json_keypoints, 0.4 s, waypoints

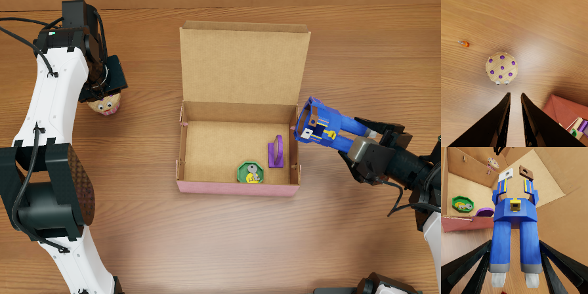R 306 -224 179, 69 59 -41, 68 -34 65, 65. L 451 266 126, 22 -2 -98, 29 -95 8, 15. Camera 23 42 902, 35 -1 -94, -3 -100 0
{"right": {"points": [222.9, -294.9, 227.9, 277.0, -208.8, 151.2, 335.0, -238.2, 206.6]}, "left": {"points": [425.2, 268.3, 243.0, 456.5, 249.8, 127.4, 446.4, 283.0, 124.6]}}

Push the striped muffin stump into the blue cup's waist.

{"right": {"points": [222.8, -294.9, 228.0, 291.1, -215.9, 164.8, 320.9, -231.1, 193.4]}, "left": {"points": [434.8, 285.6, 235.4, 467.2, 275.1, 119.0, 457.0, 308.2, 118.3]}}
